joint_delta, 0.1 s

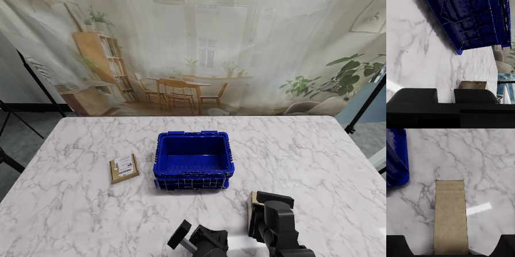R joints 3 62 33 -22 8 10, 259 -227 60, 64 -11 -76, -17 -99 0, 39. L joints -64 90 36 16 -35 -96, 233 -112 69, 80 -33 -50, 33 -46 82, 0. Camera 102 -10 715, 68 1 -74, 2 -100 0

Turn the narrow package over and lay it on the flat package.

R500501500501500499490 L516468489478516524501
